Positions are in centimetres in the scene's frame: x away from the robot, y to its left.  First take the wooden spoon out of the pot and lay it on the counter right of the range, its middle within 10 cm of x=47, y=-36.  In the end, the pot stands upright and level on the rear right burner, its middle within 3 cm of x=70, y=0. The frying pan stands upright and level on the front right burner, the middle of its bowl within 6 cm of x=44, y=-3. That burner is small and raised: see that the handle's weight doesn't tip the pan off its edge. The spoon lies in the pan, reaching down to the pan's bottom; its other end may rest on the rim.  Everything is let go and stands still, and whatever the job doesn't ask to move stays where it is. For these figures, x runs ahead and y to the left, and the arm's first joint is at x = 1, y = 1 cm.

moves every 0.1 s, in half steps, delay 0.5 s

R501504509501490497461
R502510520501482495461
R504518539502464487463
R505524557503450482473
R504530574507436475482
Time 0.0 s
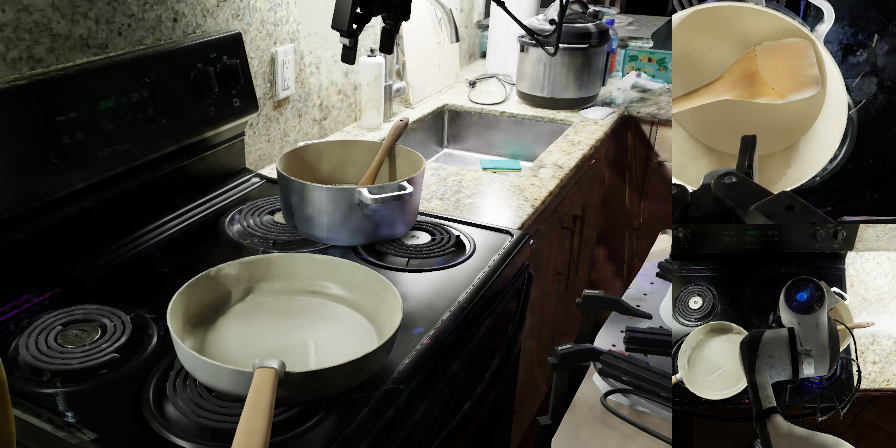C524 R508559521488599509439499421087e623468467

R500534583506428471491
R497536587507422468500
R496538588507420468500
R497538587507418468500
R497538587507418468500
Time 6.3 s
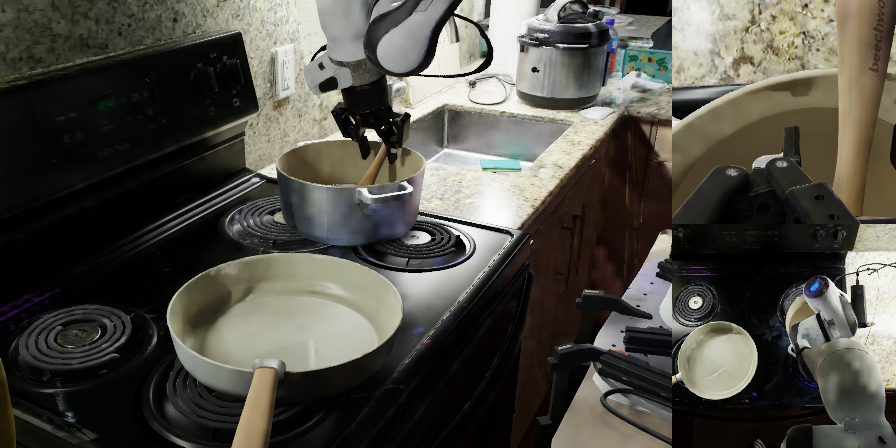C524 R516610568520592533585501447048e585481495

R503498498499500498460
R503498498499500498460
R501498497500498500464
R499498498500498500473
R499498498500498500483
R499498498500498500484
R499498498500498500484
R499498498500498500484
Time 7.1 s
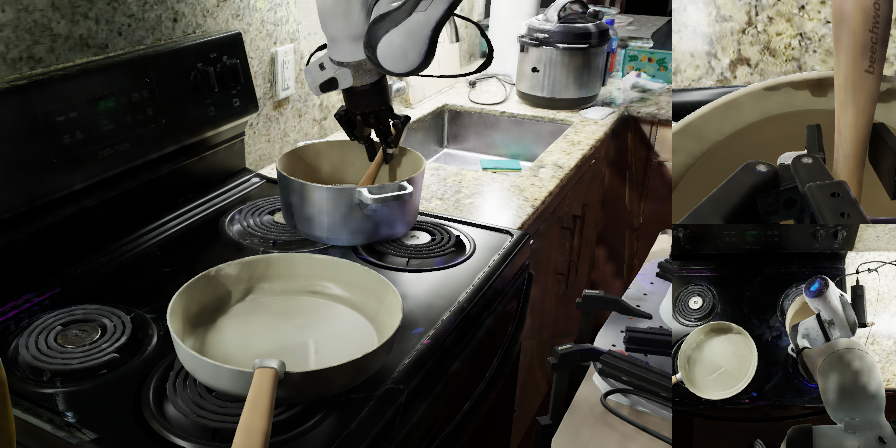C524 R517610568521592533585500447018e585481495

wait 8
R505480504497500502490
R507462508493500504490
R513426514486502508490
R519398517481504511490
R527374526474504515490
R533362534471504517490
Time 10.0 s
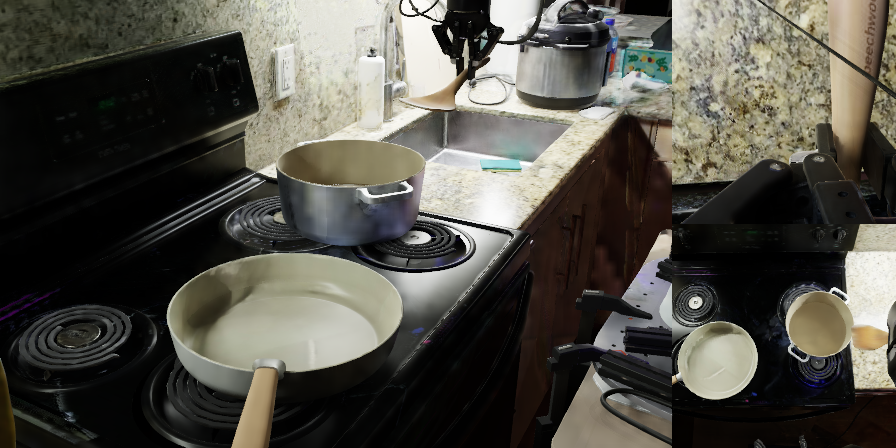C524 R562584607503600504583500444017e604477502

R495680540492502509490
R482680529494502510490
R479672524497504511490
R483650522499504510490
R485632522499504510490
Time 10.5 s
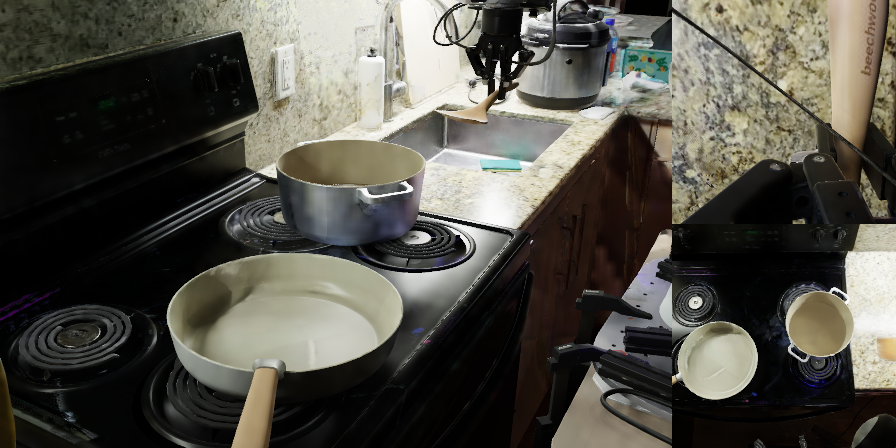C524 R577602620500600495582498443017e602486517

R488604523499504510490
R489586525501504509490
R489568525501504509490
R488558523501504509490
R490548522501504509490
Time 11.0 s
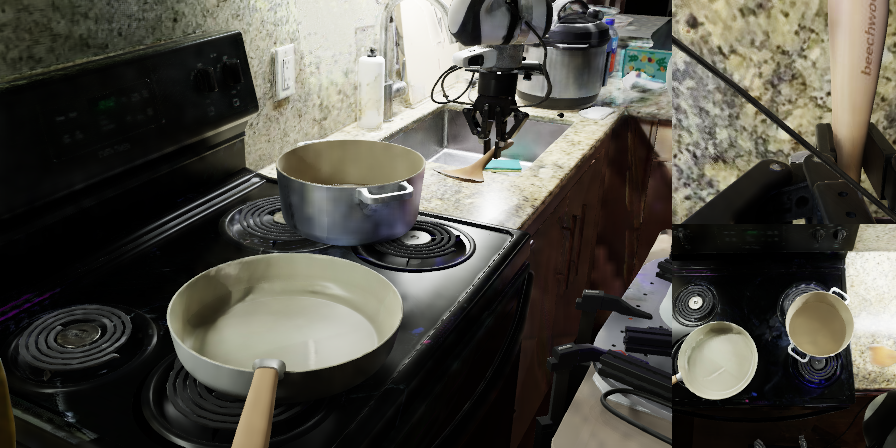C524 R576631619498600491583496444017e598498529

R491542521502504508490
R491534521502506508490
R492528518502506508490
R492522518502506508490
R492520518502504508490
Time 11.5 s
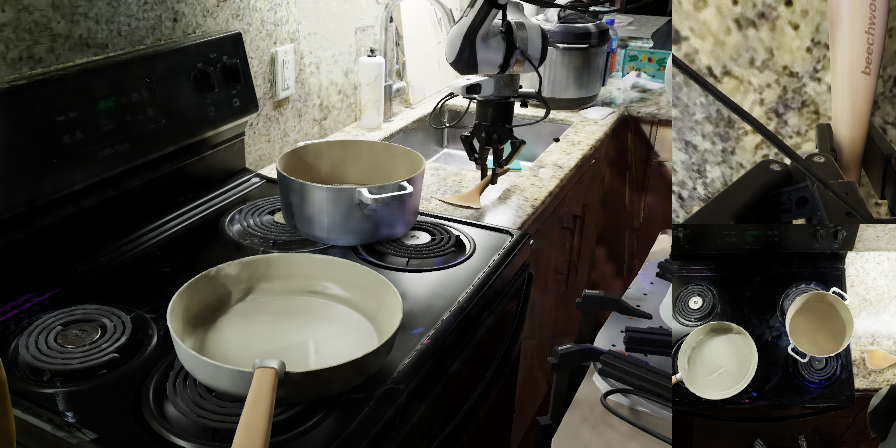C524 R575642619497599490583496444017e597504534

R492520518502504508490
R494520517502504508490
R497518515501504506490
R499514510
R497508506
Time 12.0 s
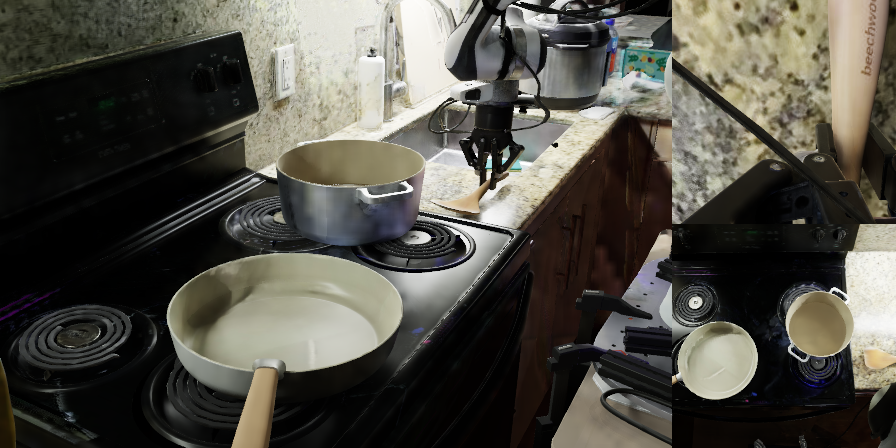C524 R575644620497599490583497444017e597506535

R497502502
R496498500
R499496498
R501496497
R502496496
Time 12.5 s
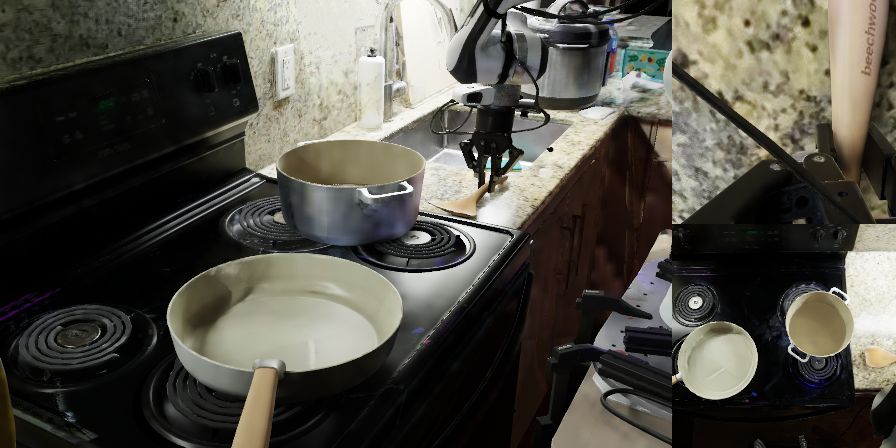C524 R575647622493599491582500442017e598508537

R502496496
R502498496
R502498496
R502498496
R502498496
R502498496499500498532
R502498496499500498532
R502498496499500498531
R502498496499500498522
R502498496499500498514
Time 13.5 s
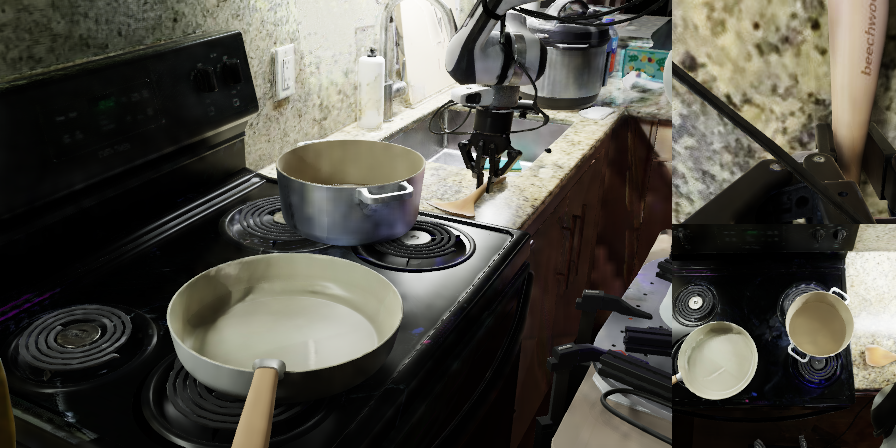C524 R574647622493599491582500442017e598509537

R502498496499500498505
R502498496
R502498496
R502498496
R502498496
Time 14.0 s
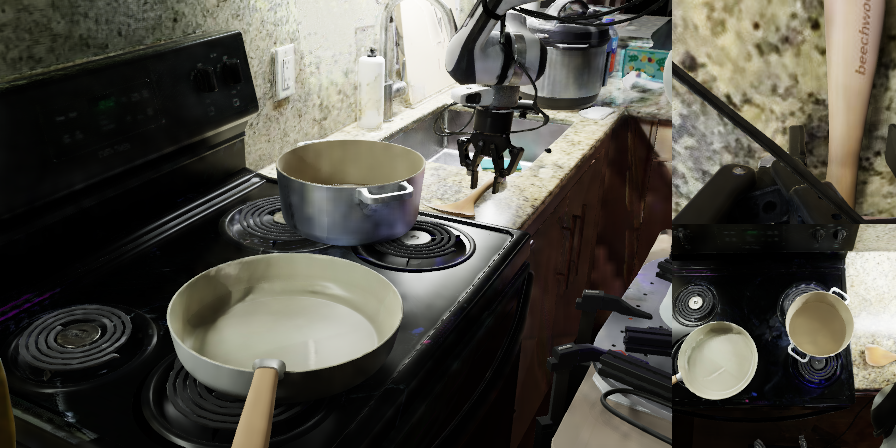C524 R574647622493599491582500442048e598509537

R502498496
R501496497
hold
R502480499
R502462499
R501428497
R500398496
R495366484502500499500
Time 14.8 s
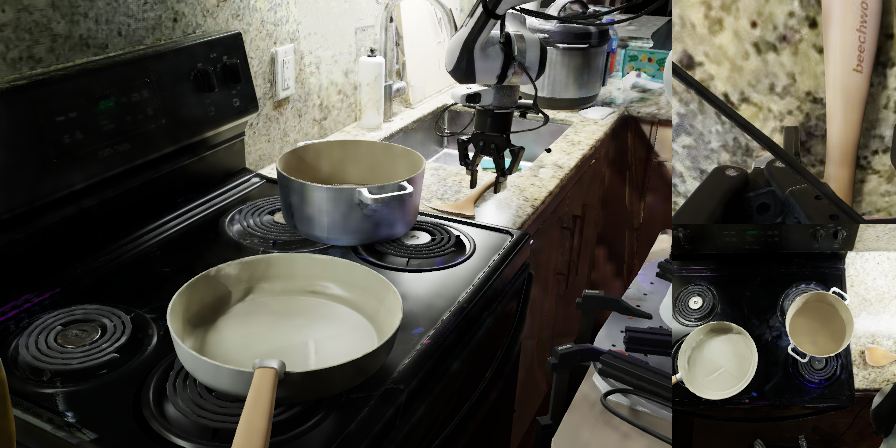C524 R574646622493599490582500443048e598508536

R493346472504498500500
R488338459506496499500
R486336448506496499500
R479350429505496497500
R473364414505494497500
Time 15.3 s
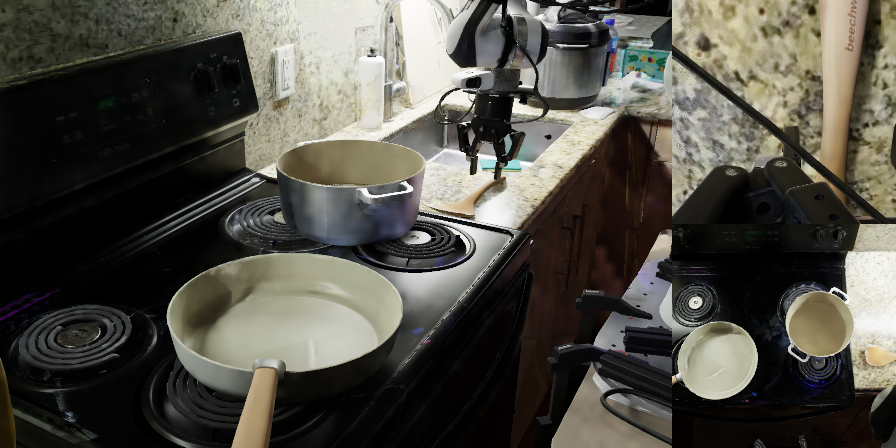C524 R573634622493599490582500443048e599501531

R459392390508494498500
R449414372508494498500
R442440356508494498500
R438456349509494499500
R436472350512494500500
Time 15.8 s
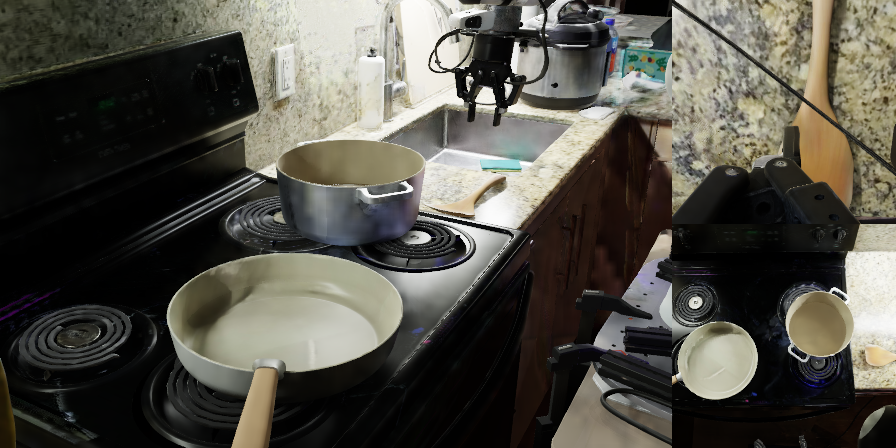C524 R568604614493599493584502446048e603485516

R434482355513496499500
R434488358514496501500
R432490359514496501500
R431490362515496503500
R431488365515496503500
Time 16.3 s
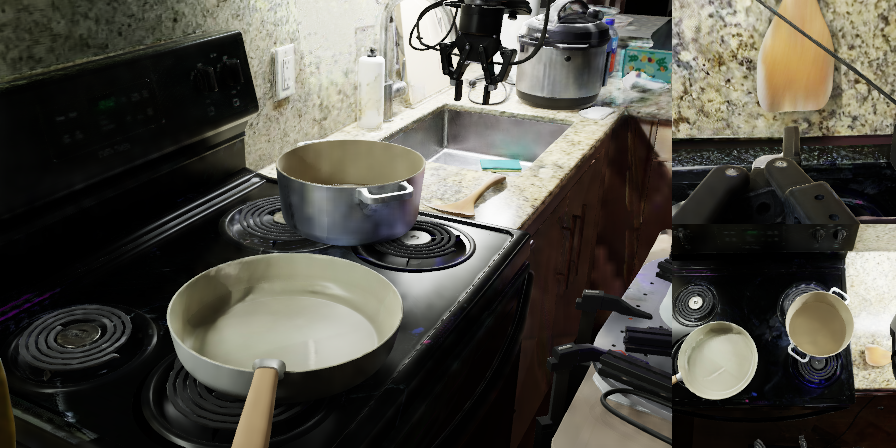C524 R556591588494600494586502450048e607474496

R433492372515496503500
R435494380514496504500
R444506403514496504500
R450516422512498505500
R462528455511500503500
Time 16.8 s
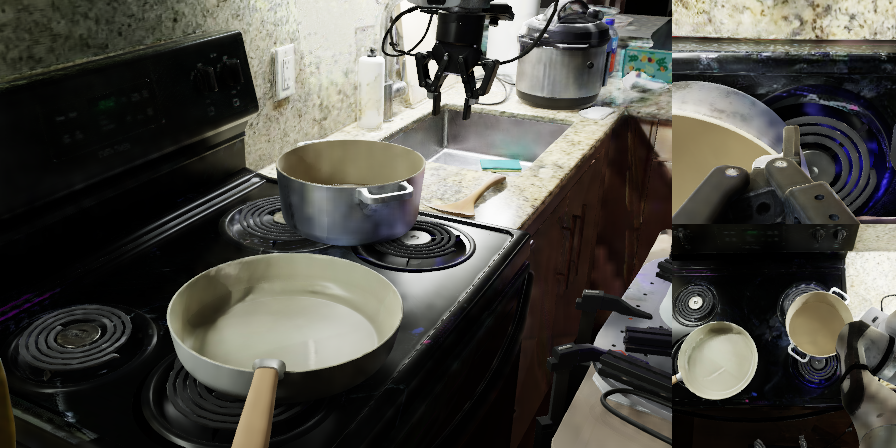C524 R543590558494600496588503453048e613469480

R472536479509500504500
R478526501507500505500
R479516512506500503500
R477508516506502503500
R473504518506502503500
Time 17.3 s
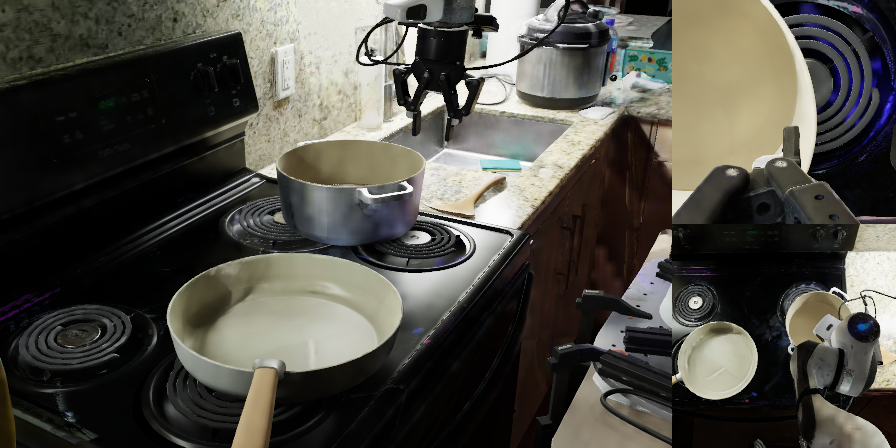C524 R534593536495600500590505456048e616468471

R473504518506500503500
R475504517506500503500
R478504513
R484502512
R490500510
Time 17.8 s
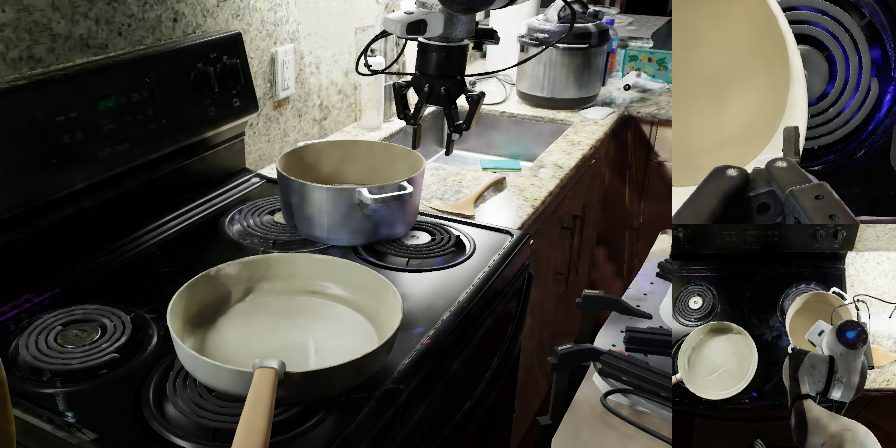C524 R534596534494600501590505456048e616468471

R494498510
R500498507
R502498503
hold
hold
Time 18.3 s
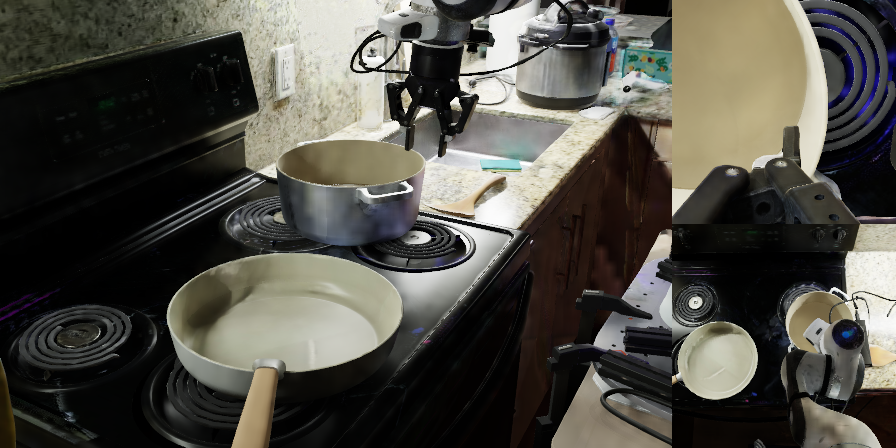C524 R531596536493600504590508456048e615468472

hold
hold
hold
hold
hold
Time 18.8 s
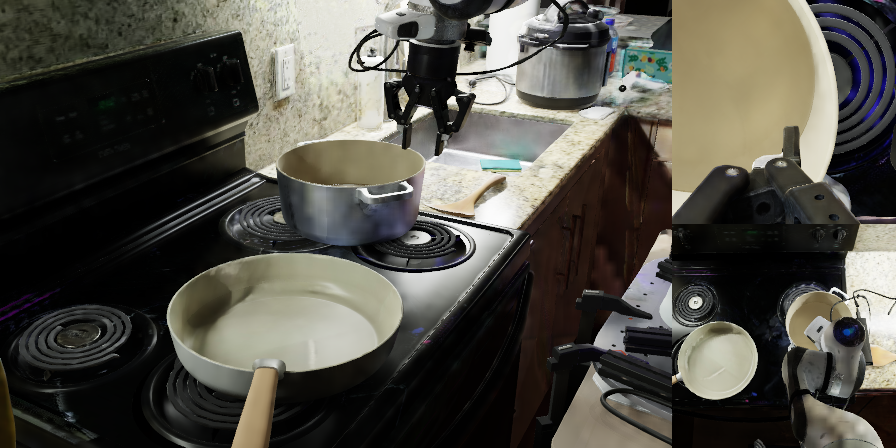C524 R531596537493600504589508456048e613469473

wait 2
R502518499
R500536500
R498572501
R493602504
R491616505
R489618504
R487600505
R487580505
R488558507
R489540509
R489524509
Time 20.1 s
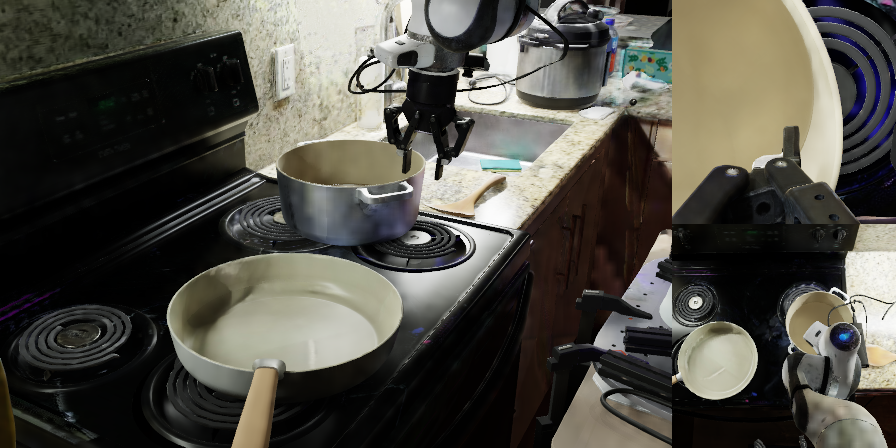C524 R531610537494600504590507457048e607470480

R490514510
R492508509
R492506509
R493506508
R493506508
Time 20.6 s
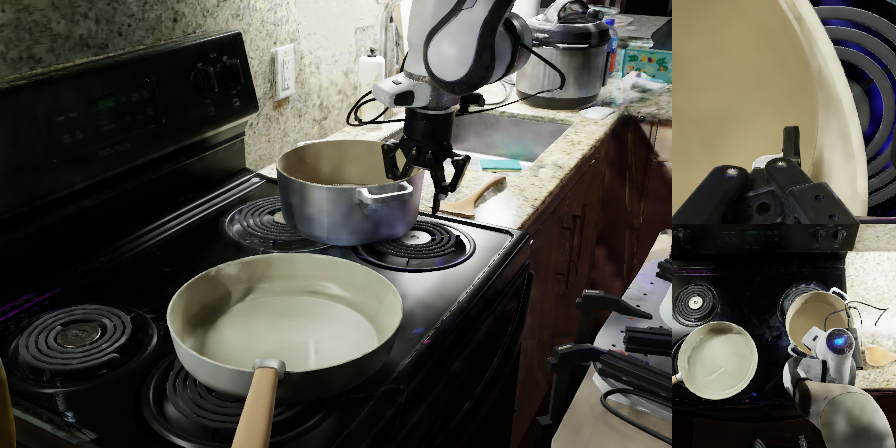C524 R531621536494600503590507457048e599473488

R495506507
R497504506
R500504504
R501502502
hold
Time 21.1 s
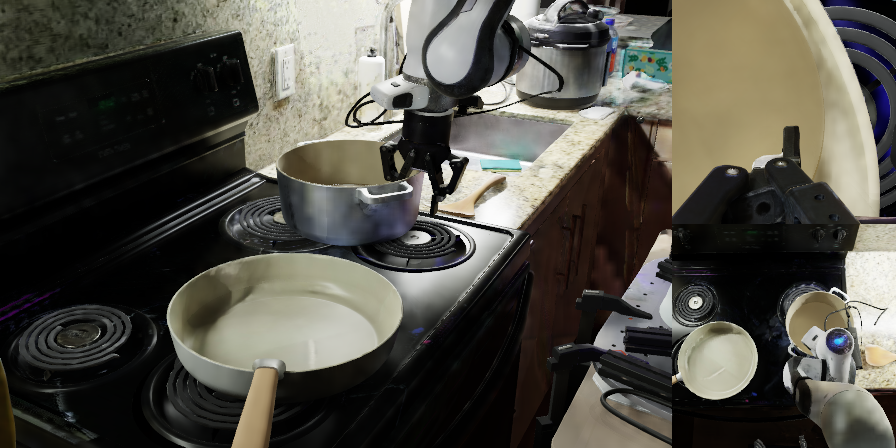C524 R530622537493600503590507456048e598474489

hold
hold
hold
R499498498500500500460
R499498498500500500460
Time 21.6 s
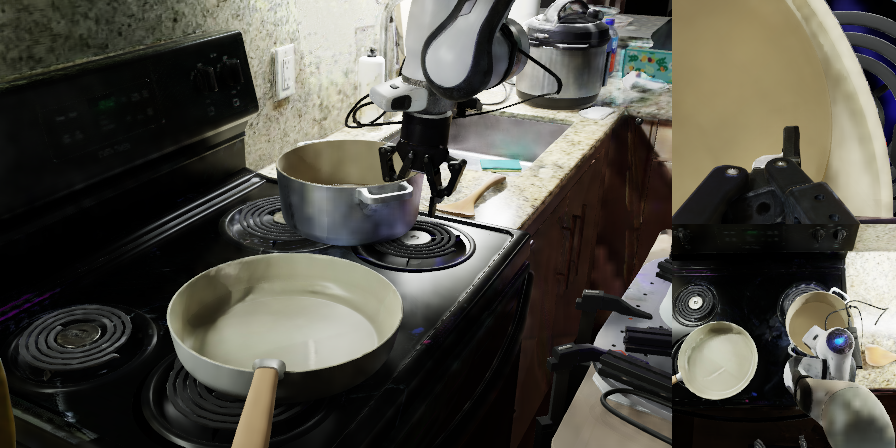C524 R529623538493600504589508456048e598474490

R499498498500500500460
R499498498500500500464
R499498498500500500473
R499498498500500500483
R499498498500500500492
hold
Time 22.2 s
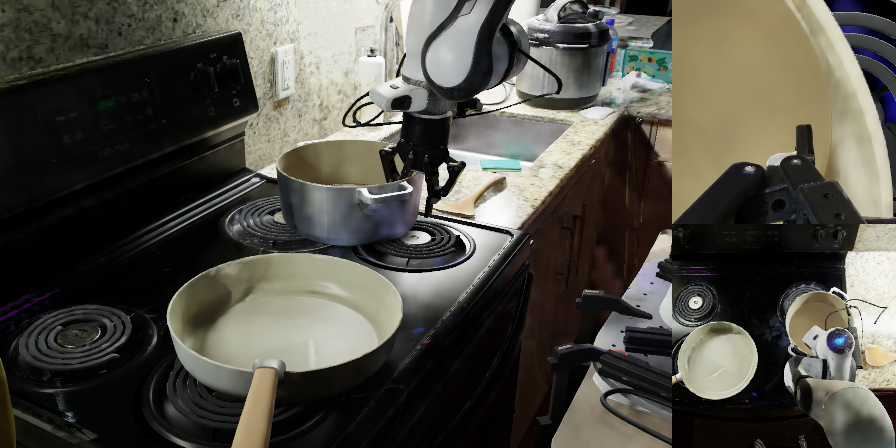C524 R529623538493600504589508456027e598474490

hold
hold
hold
hold
hold
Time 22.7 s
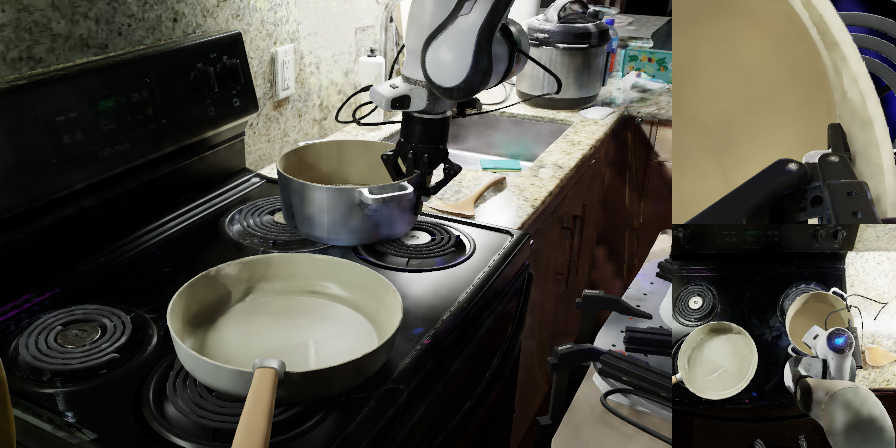C524 R529622538493600504589508456005e598474489

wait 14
R501476497500500504496
R501454497503500510496
R502436499506500515496
R501420502508498518496
R502430503509498516496
R498440508510500513496
R491450517510500513496
R482450524510502513496
R477452527510502513496
R476452530510502513496
R476452530510502513496
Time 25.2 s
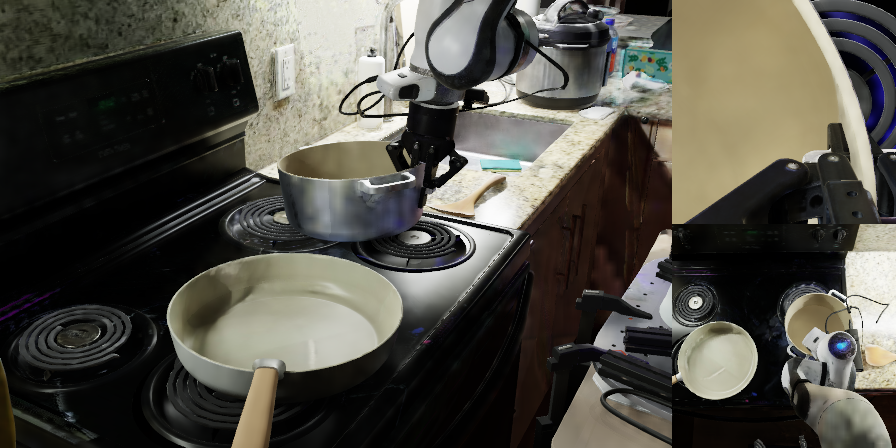C524 R531618534491600503590510457005e602472485

R478456529510502513496
R482466524509502511496
R489480518507502508496
R496496509
R501508502
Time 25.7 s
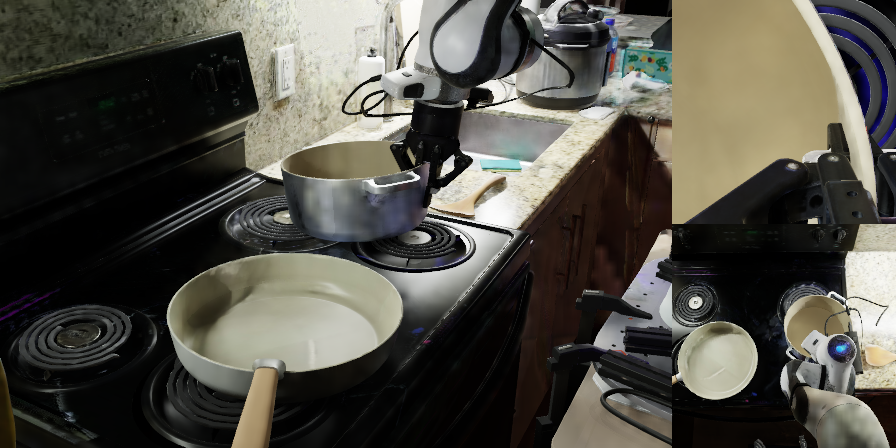C524 R531616534489599504589511457005e604471483

R503514498
R501512497
R496508500
R493504504
R491502505
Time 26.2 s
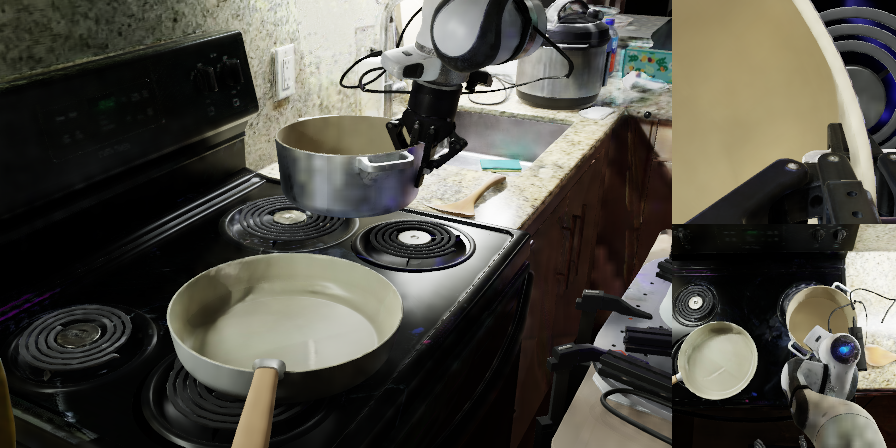C524 R529610538484598508588518456005e606470480

R493502504
R493502504
R493502504
R495500503
R497500502
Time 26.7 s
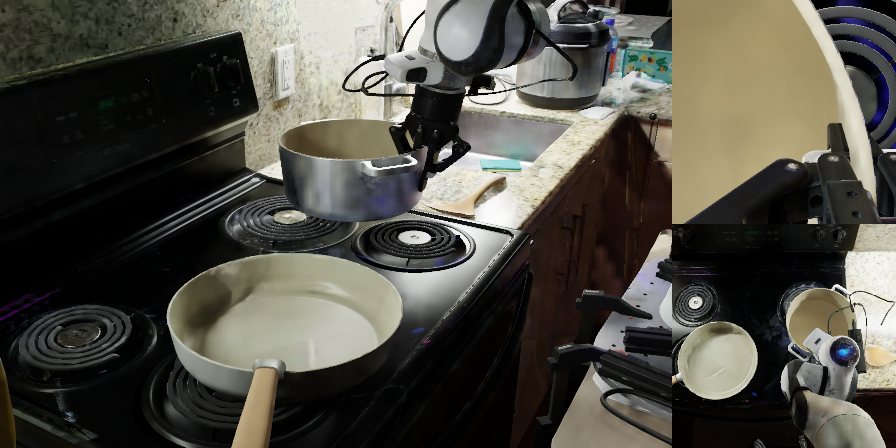C524 R530612537485598508588517456005e606470480

hold
hold
hold
hold
R486500499499504498496
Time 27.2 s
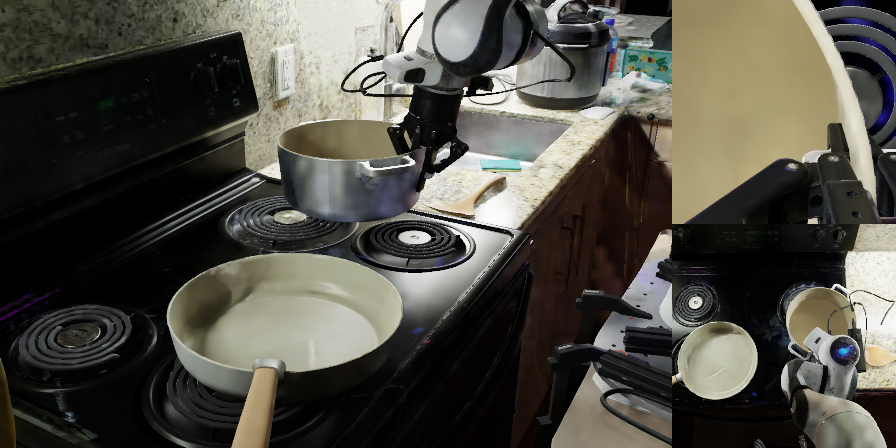C524 R529612537484598508588517456005e605470481

R468498498499510498496
R438498497499520498496
R414498495499526498496
R387498492499534498496
R370500492498540497496
R364502493498542497496
R365504495498542497496
R384518500500536496496
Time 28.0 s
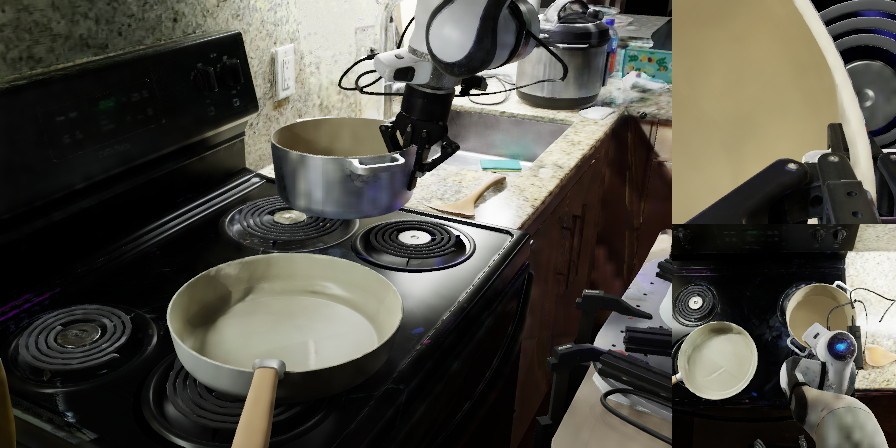C524 R523611538484598509584518450005e602471483

R404530505501532495496
R434546510503524494496
R459556512502518492496
R480556514504510491496
R494552513504506491496
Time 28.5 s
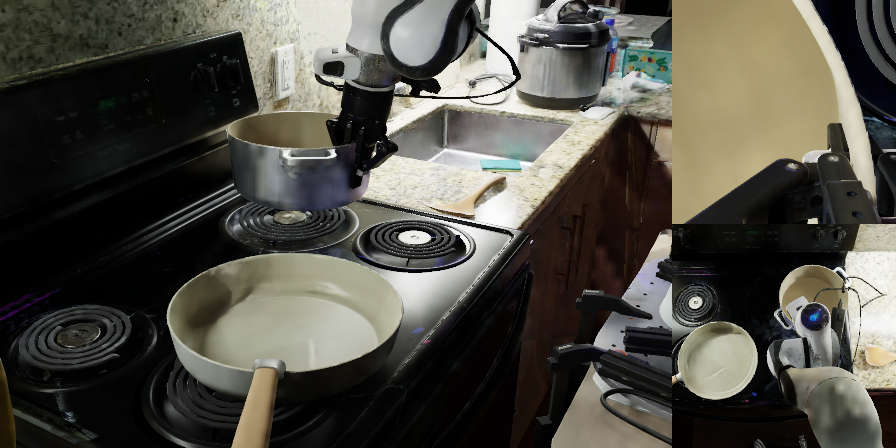C524 R499609535485598511569518430005e593476489

R501544513505504493496
R503536510506502494496
R505530509506500494496
R506526506507498496496
R507522505507498496496
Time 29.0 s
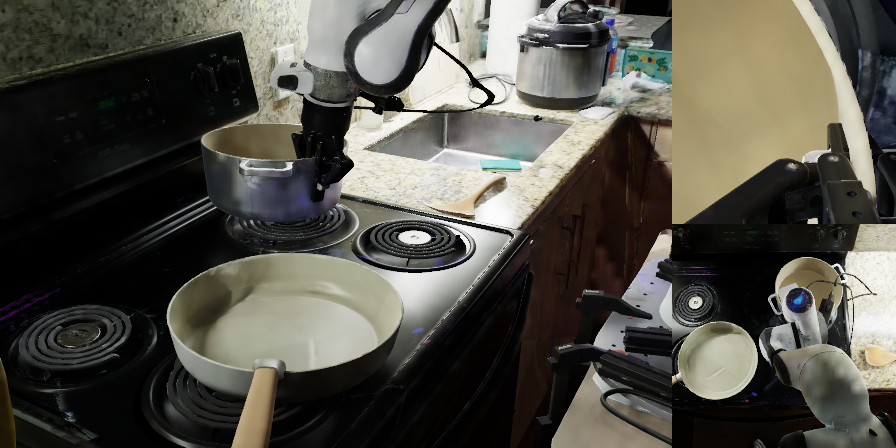C524 R489617535487599511560517422005e583482494

R509520504506498494496
R511520503506498494496
R513520502504498495496
R513520502504498495496
R513518502504498495496
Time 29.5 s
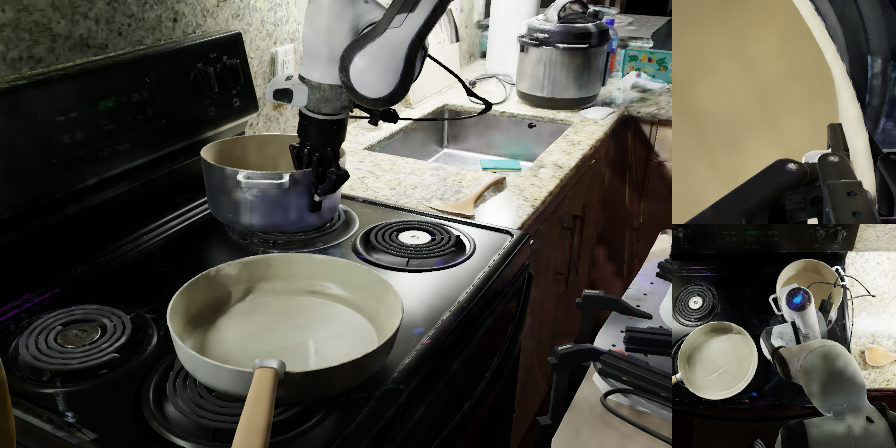C524 R488620536488599511560516421005e580484496

R512518500504500495496
R511516498
R511512498
R509510499
R509510499
R509510499
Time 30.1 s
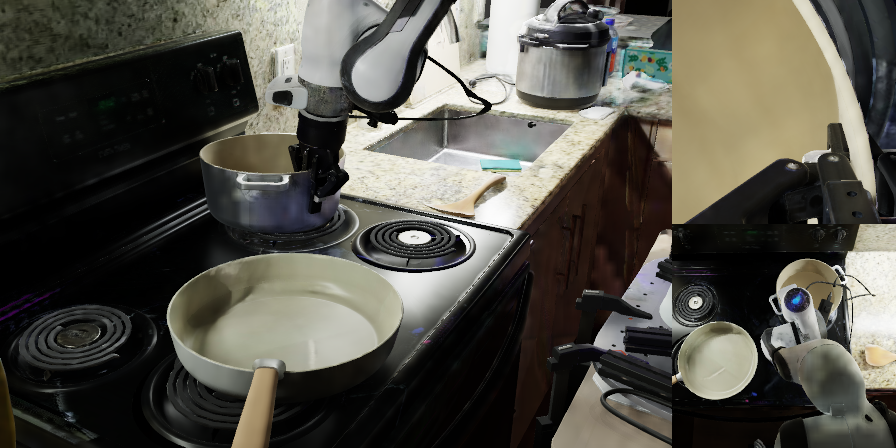C524 R488621537488598513560518422005e580484496

R508508498
R508508498
R508506498
R505506497
R505504497
R505504497
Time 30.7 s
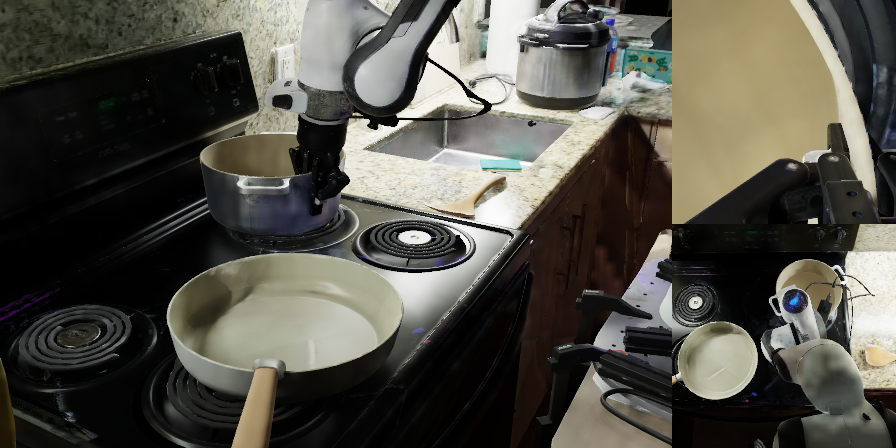C524 R488622537489598514560518422005e579485496

R505504497
R505504497
R505504497
R505504497
R505504497
R505504497
R505504497499500498540
R505504497499500498540
R505504497499500498540
R507506496499498498533
R507506496499498498524
R507504496499498498516
R503504498499498498507
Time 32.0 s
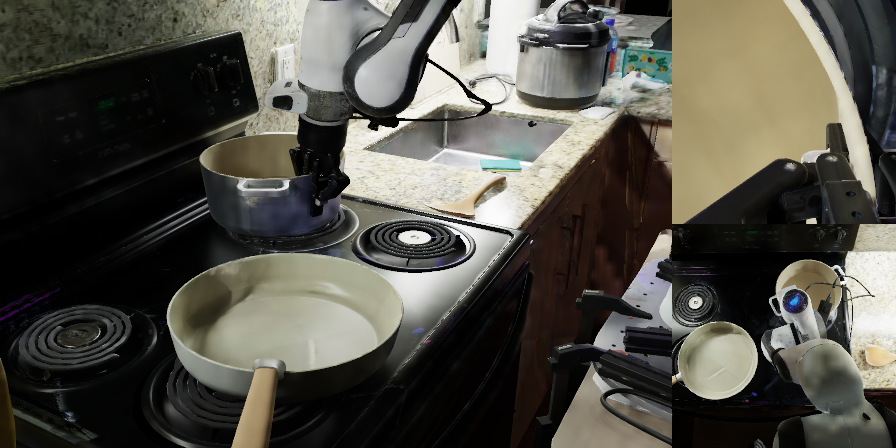C524 R488622537489598514560518422015e579485496

hold
hold
hold
hold
hold
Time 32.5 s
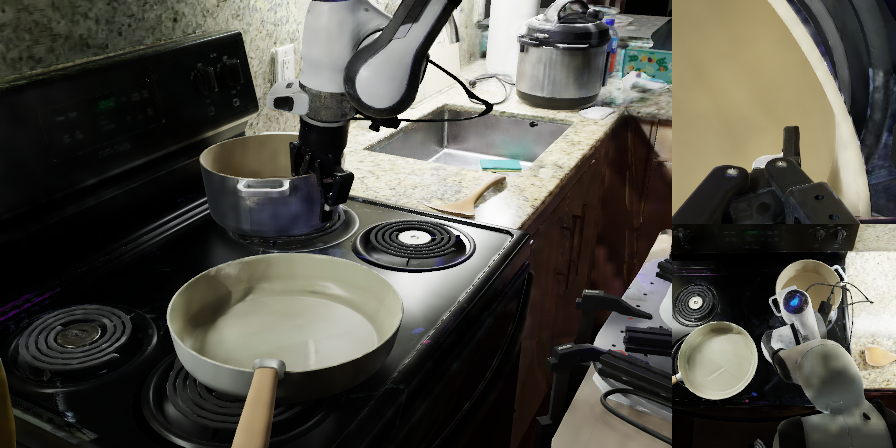C524 R489623537489598514560517422048e579485496

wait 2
R501480495
R503462494
R506422490
R509386488
R512360481
R515348475
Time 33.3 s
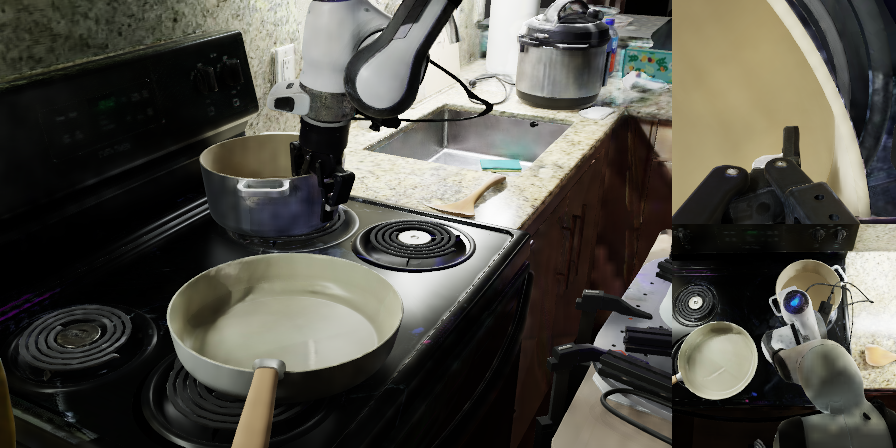C524 R489623537489598514560517422049e580484495

R519368452500504500500
R521394432
R522436395500508500500
R521466365501514502500
R519488338501518502500
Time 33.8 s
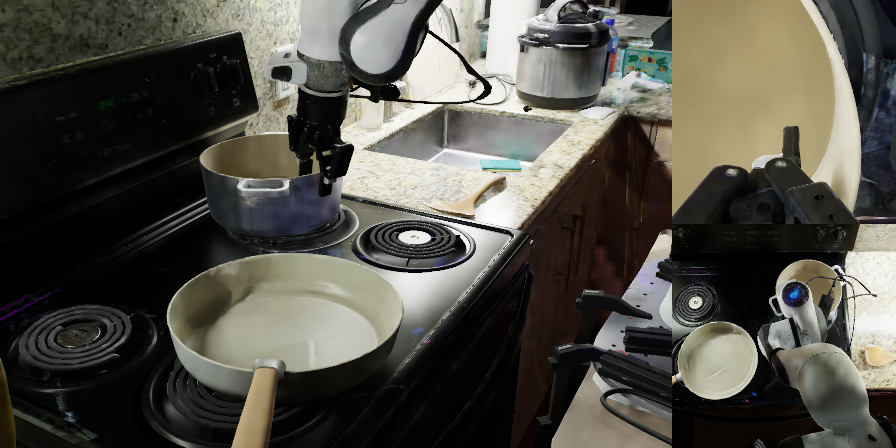C524 R489605536490598514561517422049e587479490

R519496325504520502500
R520496324505522501500
R519494329506522503500
R519492334508522502500
R517492338509522504500
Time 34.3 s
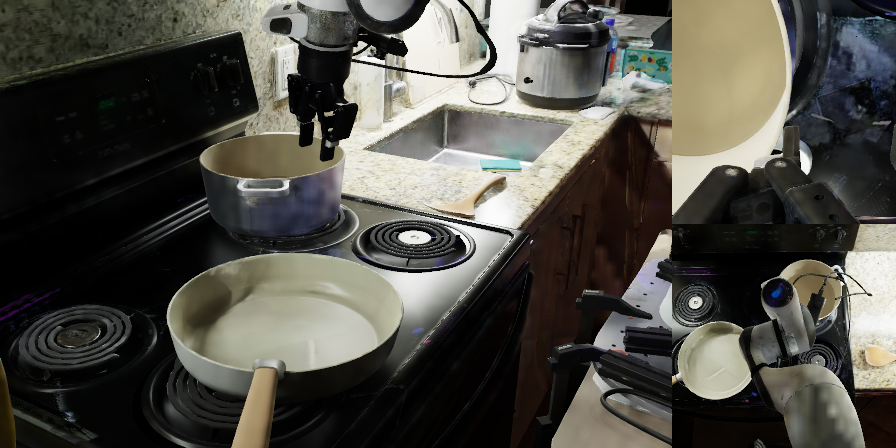C524 R490592518490598514558518421049e597473480

R515492339509522504500
R512492338507522505500
R510494339507520505500
R506494339507520505500
R501496338509522504500
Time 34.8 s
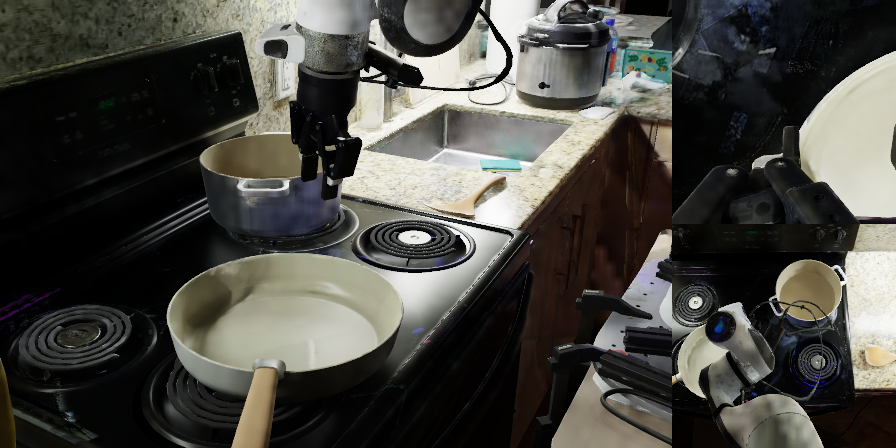C524 R492594483491598516550519415049e601471471

R494500335507522505500
R489514338505522504500
R485526342504520502500
R481544368503518501500
R479554388503516501500
